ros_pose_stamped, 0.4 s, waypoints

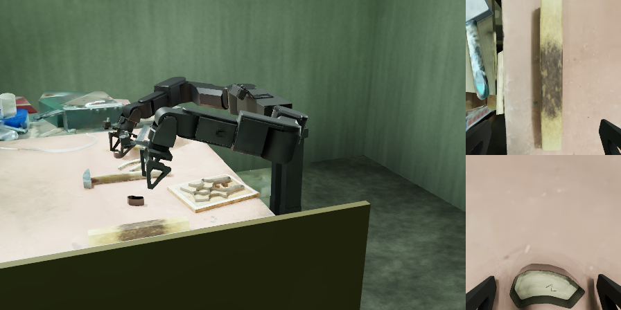R 623 -289 24, 44 16 -88, 34 -94 0, 83. L 638 422 183, 34 -2 -94, -5 -100 0, 89. Base. Camera 876 1687 714, -34 -88 -34, -93 36 0
right_pose: {position: {x: 0.6232, y: -0.2890, z: 0.0245}, orientation: {x: -0.955, y: -0.168, z: -0.239, w: 0.043}}
right_gripper: {position: 0.0825}
left_pose: {position: {x: 0.6379, y: 0.4216, z: 0.1835}, orientation: {x: 0.985, y: -0.023, z: 0.173, w: 0.005}}
left_gripper: {position: 0.0890}
base: {forward: 0.0000, left: 0.0000, turn_left: 0.000}

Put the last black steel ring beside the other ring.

right_pose: {position: {x: 0.6233, y: -0.2909, z: 0.0216}, orientation: {x: -0.956, y: -0.167, z: -0.237, w: 0.042}}
right_gripper: {position: 0.0830}
left_pose: {position: {x: 0.6379, y: 0.4217, z: 0.1835}, orientation: {x: 0.985, y: -0.024, z: 0.174, w: 0.005}}
left_gripper: {position: 0.0898}
